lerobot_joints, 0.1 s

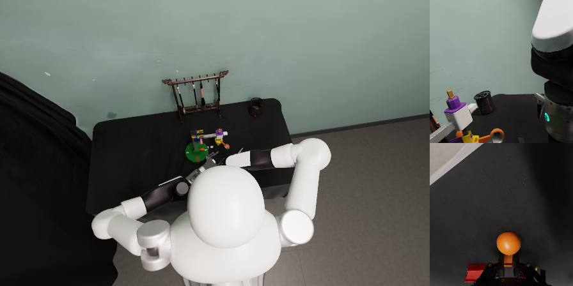R joints 93 27 -127 -103 -10 25 58, 381 -128 15, 23 -13 -96, 49 87 0, 12. L joints -38 48 83 -107 -29 -12 16, 405 -23 166, 61 -79 -7, -77 -57 -28, 38. Camera -40 21 1267, 43 -2 -90, -10 -99 -2
{"right_j1.pos": 93.0, "right_j2.pos": 26.5, "right_j3.pos": -126.9, "right_j4.pos": -103.3, "right_j5.pos": -10.4, "right_j6.pos": 24.9, "right_j7.pos": 57.7, "right_grip.pos": 17, "left_j1.pos": -38.1, "left_j2.pos": 48.3, "left_j3.pos": 83.1, "left_j4.pos": -106.7, "left_j5.pos": -29.4, "left_j6.pos": -12.0, "left_j7.pos": 15.9, "left_grip.pos": 55}

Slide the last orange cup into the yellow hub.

{"right_j1.pos": 94.2, "right_j2.pos": 27.0, "right_j3.pos": -126.5, "right_j4.pos": -104.6, "right_j5.pos": -10.0, "right_j6.pos": 24.9, "right_j7.pos": 58.7, "right_grip.pos": 0, "left_j1.pos": -45.2, "left_j2.pos": 55.5, "left_j3.pos": 83.2, "left_j4.pos": -112.7, "left_j5.pos": -28.9, "left_j6.pos": -9.7, "left_j7.pos": 3.2, "left_grip.pos": 57}
